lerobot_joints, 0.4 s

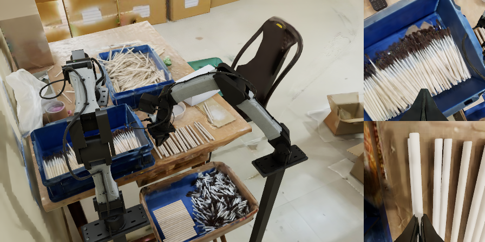R joints 51 134 104 -50 -8 50, 288 67 32, 0 22 -98, 4 -97 -22, 5. L joints -7 83 87 -72 7 17, 314 268 271, 36 -17 -91, -43 -90 0, 0. Camera -587 363 981, 68 -31 -67, -42 -91 0
{"right_j1.pos": 51.2, "right_j2.pos": 134.5, "right_j3.pos": 104.3, "right_j4.pos": -49.5, "right_j5.pos": -7.8, "right_j6.pos": 49.9, "right_grip.pos": 5, "left_j1.pos": -7.2, "left_j2.pos": 82.6, "left_j3.pos": 87.1, "left_j4.pos": -71.6, "left_j5.pos": 7.4, "left_j6.pos": 16.6, "left_grip.pos": 0}

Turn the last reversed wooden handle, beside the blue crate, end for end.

{"right_j1.pos": 51.3, "right_j2.pos": 135.7, "right_j3.pos": 104.2, "right_j4.pos": -49.4, "right_j5.pos": -7.6, "right_j6.pos": 50.0, "right_grip.pos": 0, "left_j1.pos": -7.2, "left_j2.pos": 82.6, "left_j3.pos": 87.1, "left_j4.pos": -71.6, "left_j5.pos": 7.4, "left_j6.pos": 16.6, "left_grip.pos": 0}
